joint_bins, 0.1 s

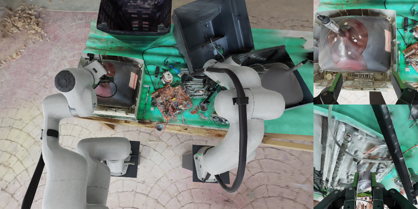R joints 24 19 -26 -132 36 135 35, 483 -280 66, -12 28 -95, -89 -45 -2, 26. L joints 5 -63 5 -160 1 127 10, 350 358 410, 49 2 -87, 0 -100 -2, 91. Camera -30 52 1172, 32 1 -95, 6 -100 1

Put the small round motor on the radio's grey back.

128 130 129 129 130 129 127 0 128 128 128 128 128 128 128 255
